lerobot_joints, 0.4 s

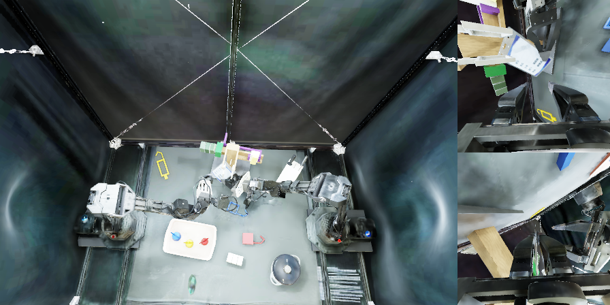R joints -28 19 35 -20 -32 -137, 208 19 82, 25 88 -41, -77 44 47, 1. L joints 3 11 29 72 55 -34, 194 80 118, 79 -25 -56, -57 6 -82, 46. Camera -205 21 1227, 44 -2 -90, 1 -100 3
{"right_j1.pos": -27.7, "right_j2.pos": 19.2, "right_j3.pos": 34.6, "right_j4.pos": -19.9, "right_j5.pos": -31.7, "right_j6.pos": -136.6, "right_grip.pos": 2, "left_j1.pos": 2.6, "left_j2.pos": 10.8, "left_j3.pos": 29.2, "left_j4.pos": 72.0, "left_j5.pos": 55.0, "left_j6.pos": -34.3, "left_grip.pos": 73}

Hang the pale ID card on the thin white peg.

{"right_j1.pos": -28.8, "right_j2.pos": 21.4, "right_j3.pos": 34.2, "right_j4.pos": -20.3, "right_j5.pos": -33.9, "right_j6.pos": -137.9, "right_grip.pos": 0, "left_j1.pos": 2.6, "left_j2.pos": 10.8, "left_j3.pos": 29.2, "left_j4.pos": 72.0, "left_j5.pos": 55.0, "left_j6.pos": -34.3, "left_grip.pos": 73}
